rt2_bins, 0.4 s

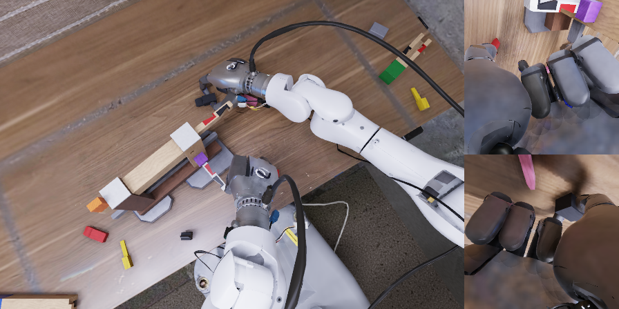R 683 -115 11, 8 48 -87, -99 17 0, 19, tips -20 -151 232, -18 -175 234, -4 -138 138, 19 -142 130, 32 -145 124. L 426 -79 121, 12 14 -98, 87 -50 4, 37, tips -50 144 230, -48 188 230, -18 138 131, 4 142 127, 22 145 123. Camera 386 2 768, 18 -11 -98, -54 -84 0

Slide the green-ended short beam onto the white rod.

0 129 129 158 128 128 128 255 128 128 128 128 128 128 128 128 128 128 128 128 128 128 128 128 128 128 128 128 128 145 128 128 128 128 128 128 128 128 128 128 128 128 128 128 128
